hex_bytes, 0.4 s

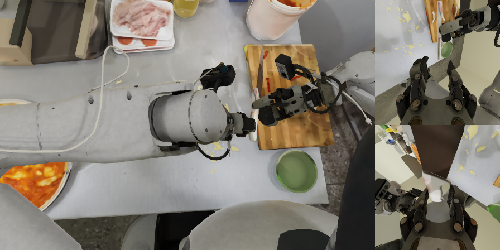R 273 664 222, -82 55 -16, 57 77 -28, 49. L 207 603 163, 62 76 16, 78 -62 -7, 43. Camera 831, 13 96 26, 99 -13 0

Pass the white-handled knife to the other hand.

8017FA7EB81C80980EF3E7EB80980C812818822A6D
